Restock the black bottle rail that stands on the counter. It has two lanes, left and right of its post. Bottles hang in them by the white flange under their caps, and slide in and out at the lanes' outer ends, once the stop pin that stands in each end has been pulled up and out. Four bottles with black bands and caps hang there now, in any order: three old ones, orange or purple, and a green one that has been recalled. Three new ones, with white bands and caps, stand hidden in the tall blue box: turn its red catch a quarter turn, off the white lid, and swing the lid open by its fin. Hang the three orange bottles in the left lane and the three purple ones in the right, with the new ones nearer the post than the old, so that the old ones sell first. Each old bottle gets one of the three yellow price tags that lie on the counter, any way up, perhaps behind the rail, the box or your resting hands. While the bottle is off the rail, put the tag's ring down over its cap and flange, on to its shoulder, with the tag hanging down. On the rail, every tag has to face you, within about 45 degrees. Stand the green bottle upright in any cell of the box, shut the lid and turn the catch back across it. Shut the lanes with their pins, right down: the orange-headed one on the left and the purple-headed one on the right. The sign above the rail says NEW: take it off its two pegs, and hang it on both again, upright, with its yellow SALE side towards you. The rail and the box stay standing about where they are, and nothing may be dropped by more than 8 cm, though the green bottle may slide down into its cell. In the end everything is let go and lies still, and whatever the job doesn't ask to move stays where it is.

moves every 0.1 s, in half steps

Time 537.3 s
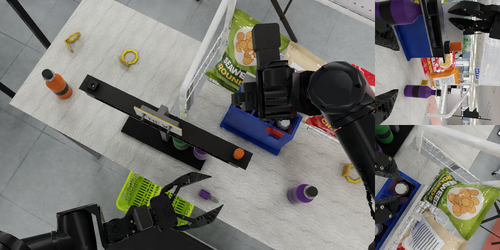C575 R537697319497596529600501508032e576625235 L521717268592513537538500407072e385677221

hold
hold
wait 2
R502518499
R502536499
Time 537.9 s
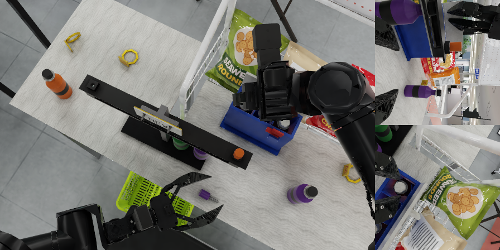C575 R538699320498595530600500508032e576625235 L521717268592513537538500407072e385677221

R501542497
R498536496
R497522499
R497514499
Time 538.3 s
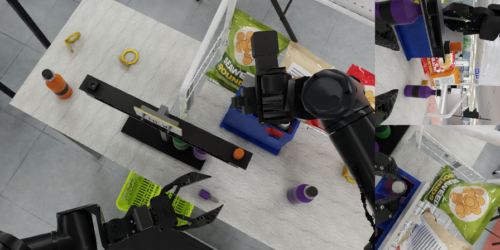C575 R537704320497595530600501508032e576628235 L521717268592513537538500407072e385677221

R499514498499500498493
R500514496499500498493
R502512495497500499479
R502510495497500499482
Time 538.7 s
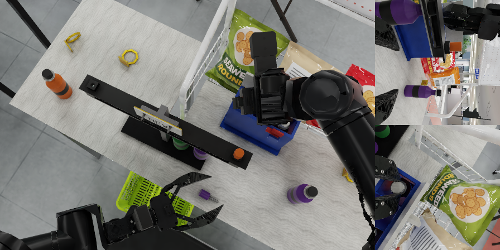C575 R537705320497595530600500508024e575628235 L521717268592513537538500407072e385677221

R502508495499500498487
R502508495499500498487
R503508497498500501487
R503506497
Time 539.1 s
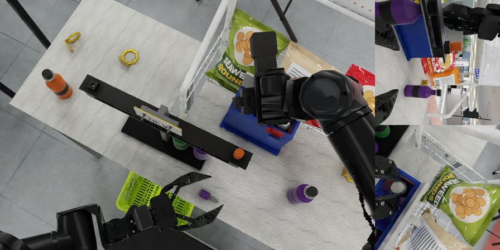C575 R537705320497595530600501508024e575628235 L521717268592513537538500407072e385677221

R502506495
R500506496
R500506496
R502508495
R503486497
R501464497
